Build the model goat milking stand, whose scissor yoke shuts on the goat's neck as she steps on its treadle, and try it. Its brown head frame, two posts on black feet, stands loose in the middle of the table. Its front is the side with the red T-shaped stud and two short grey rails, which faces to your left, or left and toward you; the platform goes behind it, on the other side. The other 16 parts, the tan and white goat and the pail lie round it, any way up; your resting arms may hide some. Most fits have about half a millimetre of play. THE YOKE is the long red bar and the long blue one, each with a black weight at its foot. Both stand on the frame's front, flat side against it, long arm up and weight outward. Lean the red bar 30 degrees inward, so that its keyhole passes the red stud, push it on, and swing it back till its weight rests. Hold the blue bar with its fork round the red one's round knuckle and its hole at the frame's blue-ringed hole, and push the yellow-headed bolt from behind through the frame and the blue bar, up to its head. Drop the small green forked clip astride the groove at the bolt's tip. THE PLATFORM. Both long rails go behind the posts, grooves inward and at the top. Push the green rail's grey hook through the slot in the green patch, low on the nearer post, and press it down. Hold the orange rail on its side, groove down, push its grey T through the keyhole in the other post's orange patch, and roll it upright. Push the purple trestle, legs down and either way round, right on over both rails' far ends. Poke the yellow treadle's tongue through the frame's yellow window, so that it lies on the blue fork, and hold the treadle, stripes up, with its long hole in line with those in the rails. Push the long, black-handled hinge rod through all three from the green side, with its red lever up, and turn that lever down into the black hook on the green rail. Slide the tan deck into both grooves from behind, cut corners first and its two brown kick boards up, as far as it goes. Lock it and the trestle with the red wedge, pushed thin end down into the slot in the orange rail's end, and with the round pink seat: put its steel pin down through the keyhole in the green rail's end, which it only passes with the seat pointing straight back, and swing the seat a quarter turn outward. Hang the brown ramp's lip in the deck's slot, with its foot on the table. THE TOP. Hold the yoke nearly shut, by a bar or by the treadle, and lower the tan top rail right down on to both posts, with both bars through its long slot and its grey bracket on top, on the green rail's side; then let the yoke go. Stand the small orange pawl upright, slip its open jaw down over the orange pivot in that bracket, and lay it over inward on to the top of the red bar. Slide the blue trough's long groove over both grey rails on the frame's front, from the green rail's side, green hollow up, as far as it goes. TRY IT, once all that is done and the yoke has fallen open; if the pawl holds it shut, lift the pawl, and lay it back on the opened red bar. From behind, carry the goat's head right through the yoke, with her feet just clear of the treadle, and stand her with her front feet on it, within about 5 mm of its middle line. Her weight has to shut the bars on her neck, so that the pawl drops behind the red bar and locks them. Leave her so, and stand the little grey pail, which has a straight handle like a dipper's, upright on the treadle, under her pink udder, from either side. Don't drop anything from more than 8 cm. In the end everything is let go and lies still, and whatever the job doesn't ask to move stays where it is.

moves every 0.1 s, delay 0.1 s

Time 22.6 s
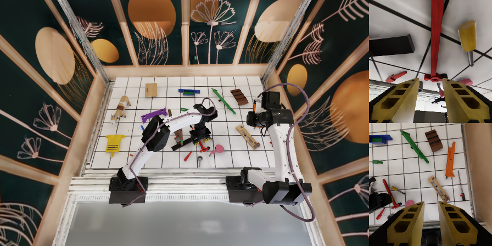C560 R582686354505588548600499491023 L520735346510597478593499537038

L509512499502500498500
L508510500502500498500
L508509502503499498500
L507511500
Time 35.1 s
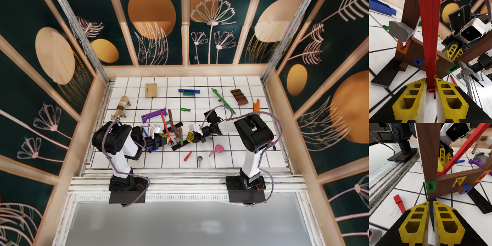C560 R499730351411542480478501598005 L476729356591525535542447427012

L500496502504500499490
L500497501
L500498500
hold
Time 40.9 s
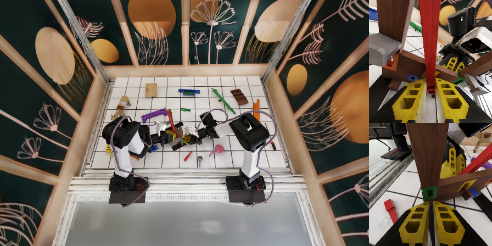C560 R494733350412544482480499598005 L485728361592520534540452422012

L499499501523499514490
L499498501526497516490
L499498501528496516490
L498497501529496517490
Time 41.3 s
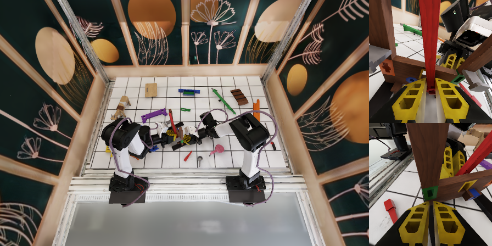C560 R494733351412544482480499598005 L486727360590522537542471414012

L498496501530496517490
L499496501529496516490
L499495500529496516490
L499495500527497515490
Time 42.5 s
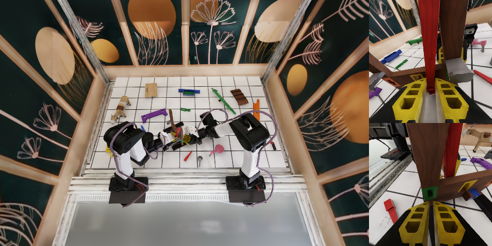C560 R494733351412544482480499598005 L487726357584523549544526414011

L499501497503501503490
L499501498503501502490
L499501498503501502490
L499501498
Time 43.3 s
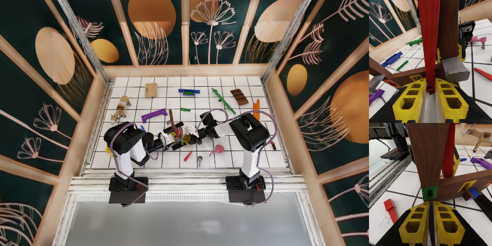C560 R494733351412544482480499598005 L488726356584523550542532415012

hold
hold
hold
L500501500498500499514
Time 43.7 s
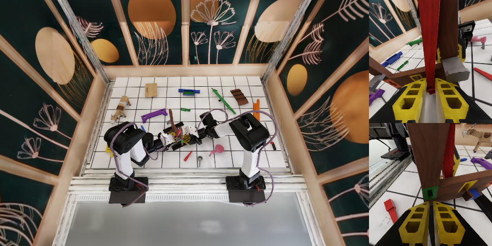C560 R494733350412544482480499598005 L487726356584523550542532415012

L500501499498500499506
L497500495
L493498492498502500500
L485494489499501499500
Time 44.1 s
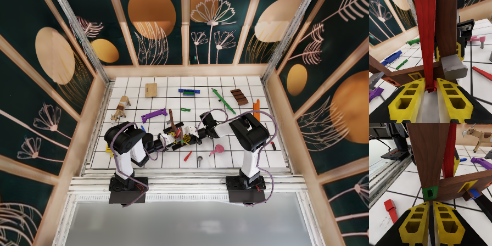C560 R494733350412544482479499598005 L487726355583524550542531415017

L478491486500500499500
L484492489
L494491496
L501492499502503499500
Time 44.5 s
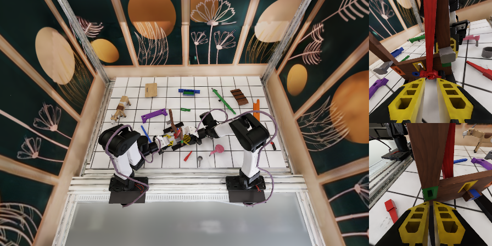C560 R494733350412544482479499598005 L481726352582525551544528415017

L501493500502502500500
L501494501
L501497501
hold
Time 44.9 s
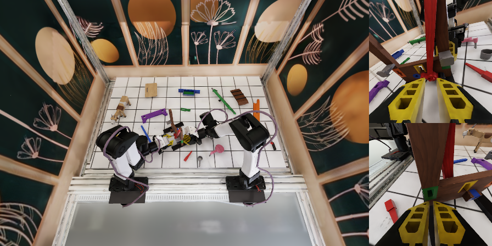C560 R494733350412544482479499598005 L481724352583524550543529415017

hold
L501498502
L501497502
L501497502
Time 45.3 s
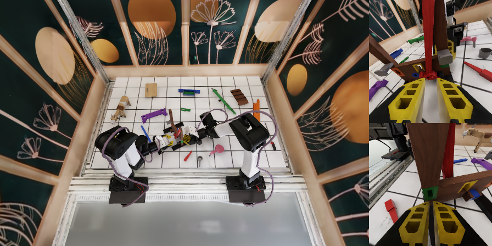C560 R494733350412544482479499598005 L481725351583525549542529414017

L501498502
L501498502
L500498501
L500499501
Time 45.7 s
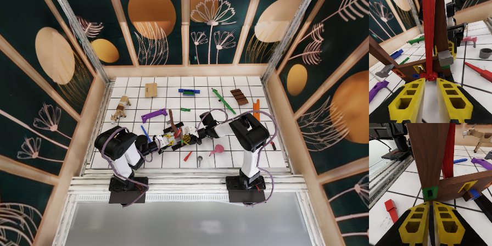C560 R494733350412544482479499598005 L481724352584524549542529414017

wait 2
L497505498496502502500
L494510496491503504500
L488501501488502503500
L484495503486502503500
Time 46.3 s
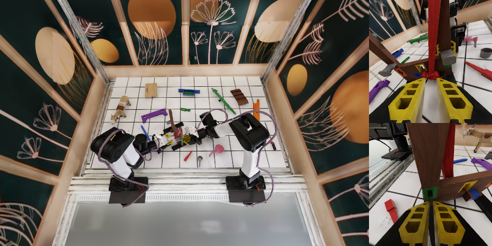C560 R494733350412544482479499598005 L480723353583526549542528414017

L479492504482499502500
L478497500477498502500
L476502495470495502506
L474503492465493501506
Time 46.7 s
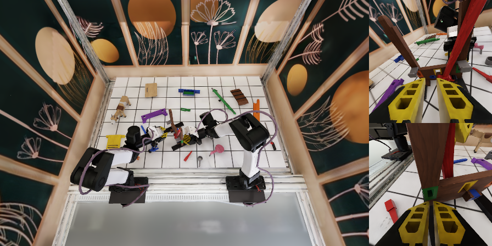C560 R494733350412544482479499598005 L473714358582526552546526415017

L473502490459488499507
L472502487454485496500
L473505485448480495505
L473507484445477495500
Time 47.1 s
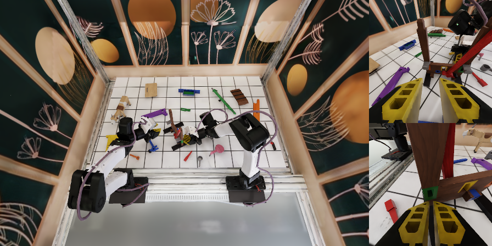C560 R494733350412544482479499598005 L464707361575538554556506417026

L474510484444475496500
L473512485444472498500
L474518486444471500505
L474520485444470502505
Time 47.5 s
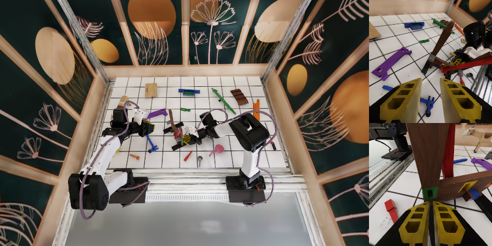C560 R494733350412544482479499598005 L456702362566556549572472436029

L474520487446469504505
L473518488448469506500
L473518488450468509500
L473518488450468512500
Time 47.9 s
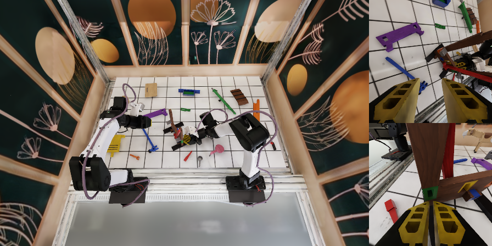C560 R494733350412544482479499598005 L448704364551580532586453480036

L472519489451469515500
L472519489452469517500
L471519492455470520500
L471518494457472522500
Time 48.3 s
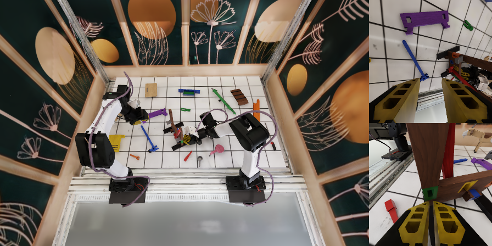C560 R494733350412544482479499598005 L442706368537592514590461517036

L476531503464476520500
L481545510471479519500
L491559498480487513500
L500565489487493508500
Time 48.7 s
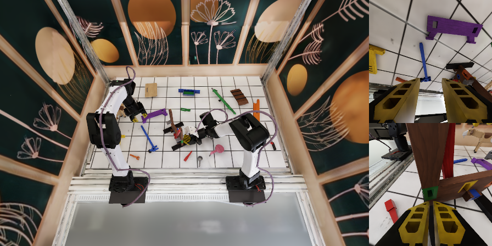C560 R494733350412544482479499598005 L434715375520598493586486549036

L504554474489498505500
L504543467487500504500
L501527475490499504500
L499516482492499504500
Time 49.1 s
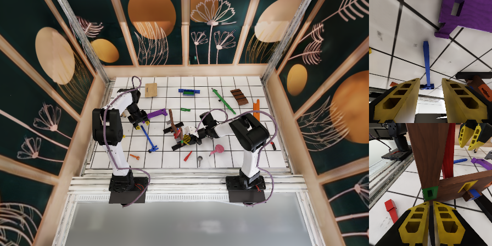C560 R494733350412544482479499598005 L435729370518597485586492551036

L499511486493499504500
L499509486493499504500
L499509484492499504500
L499509484492499504500
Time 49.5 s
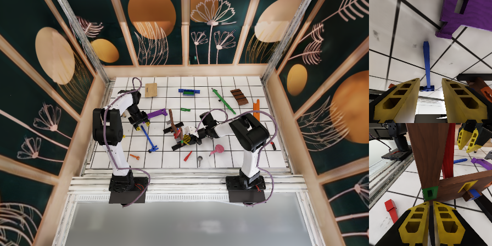C560 R494733350412544482479499598005 L435731370518597485585492552036

L498507485492500503500
L498506488493500502500
L498504490494500502500
L498504491495500501500
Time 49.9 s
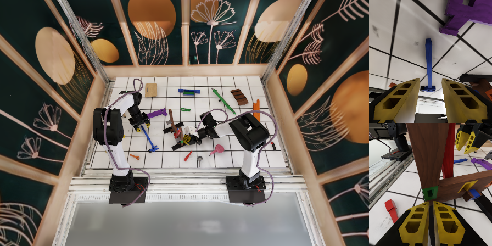C560 R494733350412544482479499598005 L435732368515597483585496552036

L499502493496500501500
L500501495
L500500498
hold
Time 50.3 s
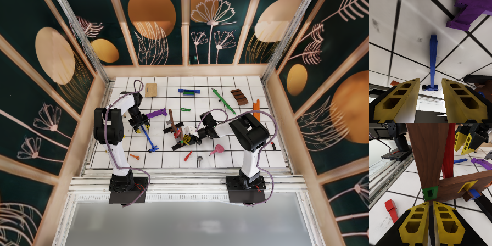C560 R494733350412544482479499598005 L435733366514597479585499552036

hold
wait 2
L504504504503500499500
L507509508505500499500
L507516505505500499500
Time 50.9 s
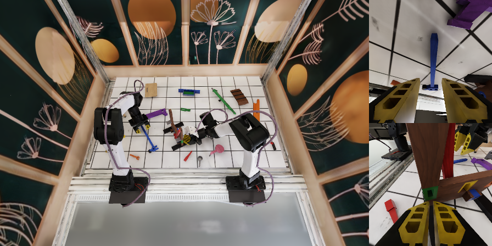C560 R494733350412544482479499598005 L435733365514597478585500552036

L507521505505500499500
L504519505504499499500
L503514506504499499500
L503511508505499499500
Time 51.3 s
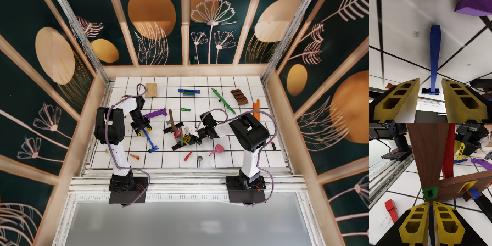C560 R494733350412544482479499598005 L436738363513596477586501552036

L503510507505500499500
L503509506504500499500
L503508506504500499500
L503506507504500499500
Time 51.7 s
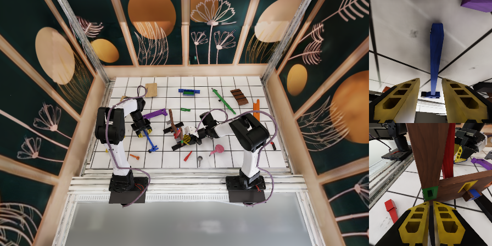C560 R494733350412544482479499598005 L437740362513596477586501552036

L502504507504500499500
L502503508504499499500
L502503508504499499500
L502503507503499499500
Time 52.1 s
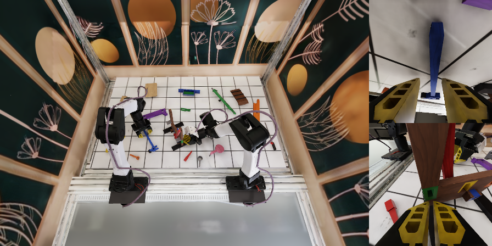C560 R494733350412544482479499598005 L437741362513596477586500552036

L502502506503500499500
L501502504
L501501502
hold
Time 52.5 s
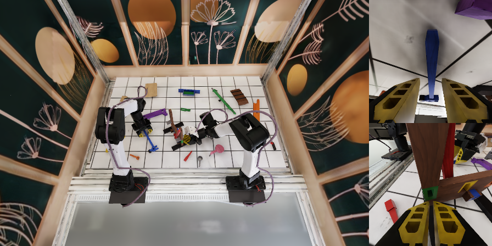C560 R494733350412544482479499598005 L437742364514597480585499552036

hold
hold
hold
L500499500500500500464
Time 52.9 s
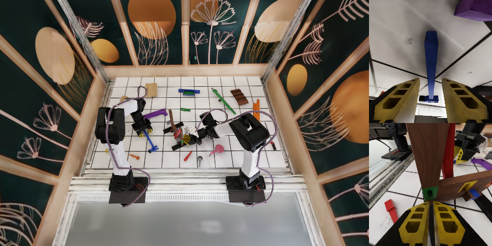C560 R494733350412544482479499598005 L437742364514597480585499552036

L500499500500500500464
L500499500500500500487
L500499500500500500490
L500499500500500500490
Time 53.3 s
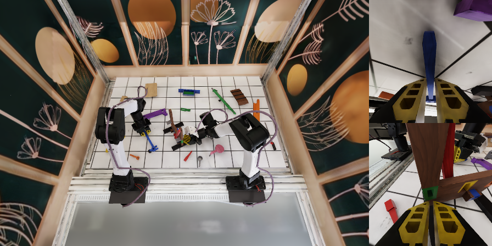C560 R494733350412544482479499598005 L437742364514597480585499552011

L500499500500500500490
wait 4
L500493497498500500490
L500486494
L500482495
L500477496
L500474502
L501471506503500500490
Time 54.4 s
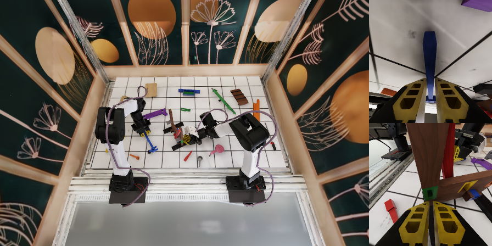C560 R494733350412544482479499598005 L437740363513596477585501552011

L501475505503500500490
L500480502
L500483500
L500484501
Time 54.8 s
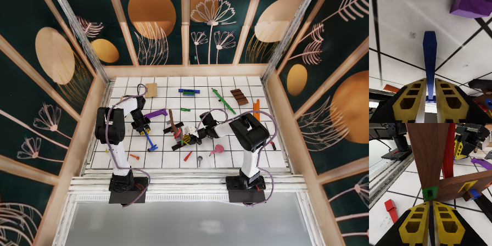C560 R494733350412544482479499598005 L437738364513597478586500552011

L500484502
L500484502
L500486502
L500491501
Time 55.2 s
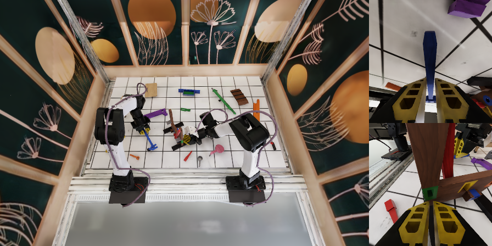C560 R494733350412544482479499598005 L437735364513597479586499552011

L500497500
hold
hold
hold
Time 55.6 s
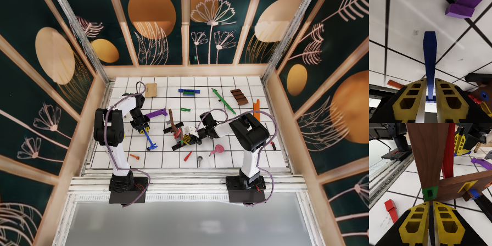C560 R494733350412544482479499598005 L437733364513597479586499552011

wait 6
R509499496498497499500
R517499492496496498500
R528492494497496499500
R536483497498496501500
R536479502498498500500
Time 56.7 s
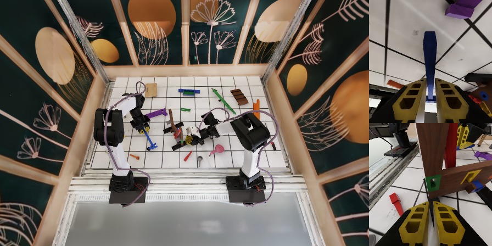C560 R499735350414547480479503598005 L437733364513597479585499552011

R531481504497499497500
R530485505489502486505
R532488505481506476505
R529489505476511465512
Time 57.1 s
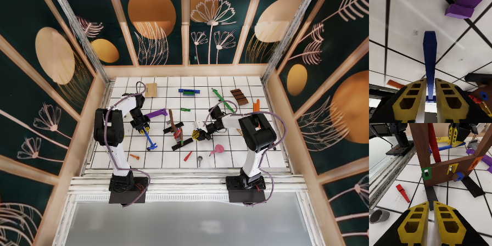C560 R508729356417552481482506598008 L437733364513597479585499552011

R526495500471515457510
R522502494471518453513
R520508491473520451509
R520513488476521450512
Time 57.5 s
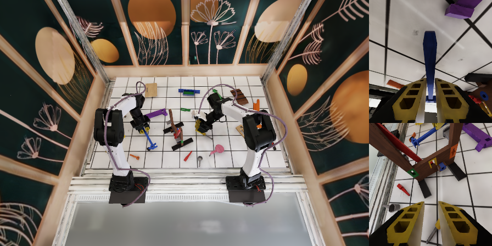C560 R513722364435574483501523597025 L437733364513597479585499552012

R523513490480522449508
R528511494486523449511
R532509496490523449508
R536510499496522449500
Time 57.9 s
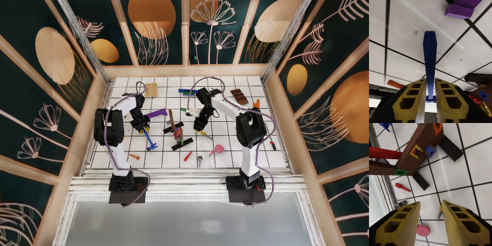C560 R515722366468593482531528591040 L437733364513597479585499552012

R538510503500520449500
R536518504503516455500
R532525505505512461500
R528530495501507472500
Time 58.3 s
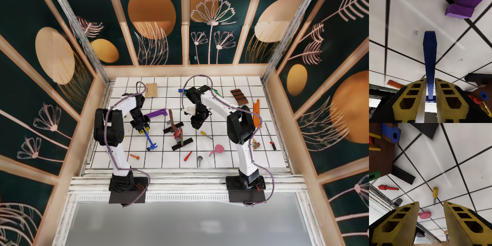C560 R520722369500599487553511584042 L437733364513597479585499552012

R521530489497503482500
R516522488496501489500
R512517490496500492500
R508513494498500493500
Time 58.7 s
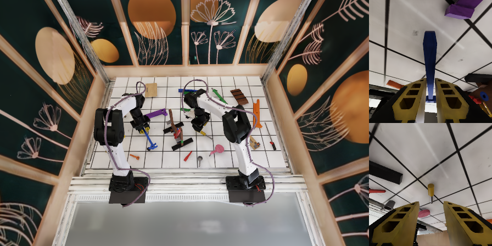C560 R525728368517598487558501581042 L437734364513597479585499552012

R507512495498500494500
R507512495498500494500
R507512494498500494500
R506511494498499495500
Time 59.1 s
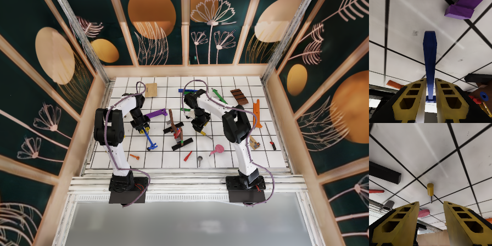C560 R526729368519597486559500581042 L437734364513597479585499552012

R504508496498499496500
R501504499
hold
hold
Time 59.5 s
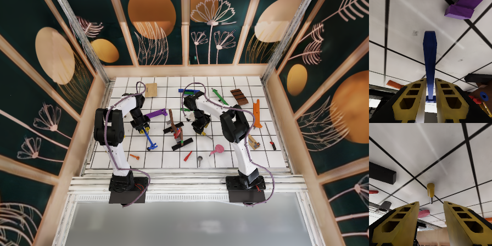C560 R527732366523596484558499581042 L437734364513597479585499552012

R499498501
hold
hold
hold
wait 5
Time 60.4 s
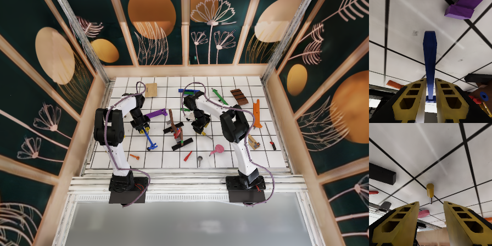C560 R527731367523596485558499581042 L437734364513597479585499552012

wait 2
R498507502503499504500
R494515506506498507500
R497520503507498508500
R499517501507498508500
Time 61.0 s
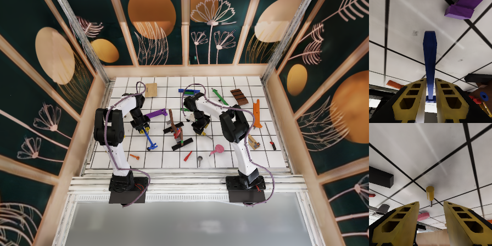C560 R527734367522596485558499581042 L437734364513597479585499552012

R500507502506498507500
R498498504506499507500
R497494506506499507500
R499495504505499506500
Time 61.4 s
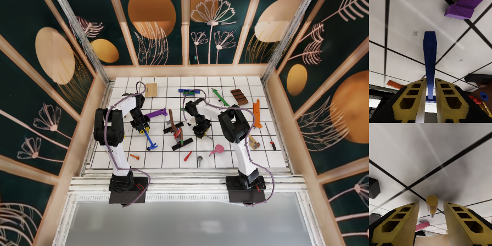C560 R529742365522596486557499582042 L437734364513597479585499552012

R500496503504499505500
R501497502503500504500
R501497502503500504500
R501497502503500504500
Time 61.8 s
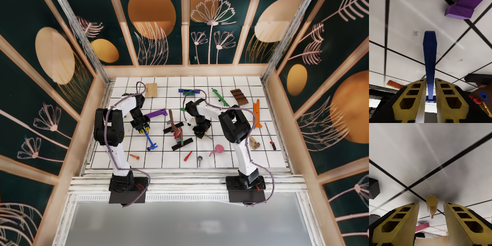C560 R529742365521597487557499582042 L437734364513597480585499552012

R501497502503500504500
R501497502503500504500
R501497502503500504500
R500497501502499503500
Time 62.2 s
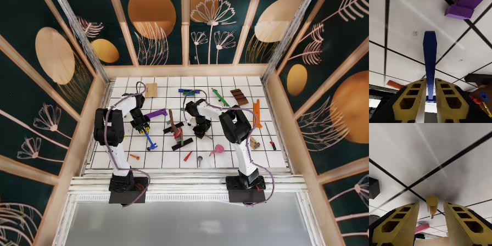C560 R529742365521597488557498582042 L437734364513597480585499552012

R499497501
R499497501
R499497501
R499497501
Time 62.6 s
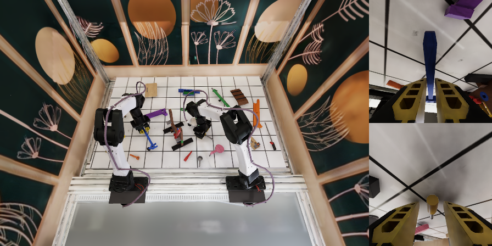C560 R529742365519598490556498583042 L437734364513597480585499552012

R499497501
R500497501
R500498501
hold
hold
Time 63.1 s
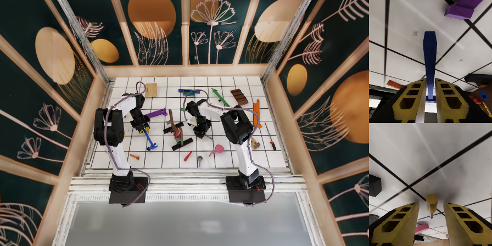C560 R529741365518598490556498583042 L437734364513597480585499552012

hold
hold
R500499500500500500460
R500499500500500500460
R500500500500500500481
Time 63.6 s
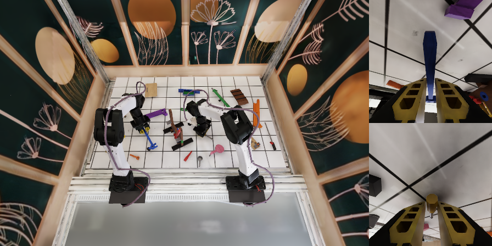C560 R529741365518598490556498583017 L437734364513597480585499552012

R500499500500500500486
R500499500500500500486
R500499500500500500486
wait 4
R501493498499500499490
R503487496498500498490
R503482496
R503479496
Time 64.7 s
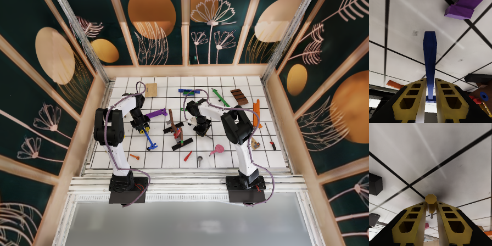C560 R529740365518598490556498583015 L437734364513597480585499552012

R501479498499500499490
R500480499500500500490
R501486499
R502491498
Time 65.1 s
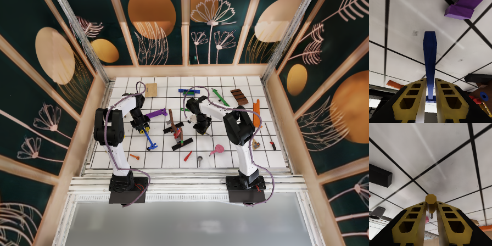C560 R528735366517598491556498583015 L437734364513597480585499552012

R502495497
R502496497498500498490
R502497497
R502497497
